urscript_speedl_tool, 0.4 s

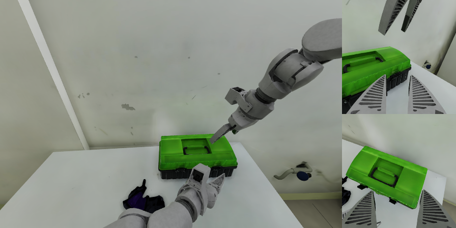R 221 380 459, -19 91 36, 89 1 46, 118. L 170 487 361, 57 38 73, 80 -8 -59, 58. Base. Camera 626, 0 50 86, 100 1 0

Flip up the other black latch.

halt
